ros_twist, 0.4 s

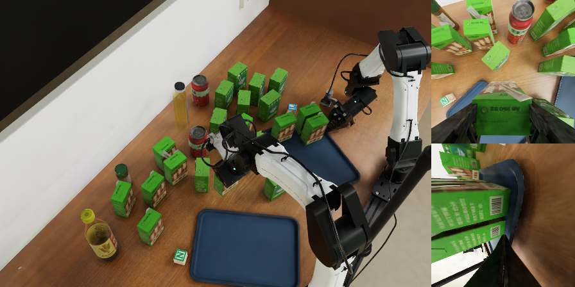R 251 -304 20, 34 81 -48, -17 -44 -88, 0. L 384 96 159, 41 -10 -90, -24 -97 -1, 53. Camera 78 580 1101, 33 -47 -82, -82 -58 0

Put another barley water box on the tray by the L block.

right_twist: {linear: {x: 0.000, y: 0.000, z: 0.000}, angular: {x: 0.00, y: 0.00, z: 0.00}}
right_gripper: {position: 0.000}
left_twist: {linear: {x: -0.072, y: -0.244, z: -0.009}, angular: {x: 0.00, y: 0.02, z: -0.30}}
left_gripper: {position: 0.031}
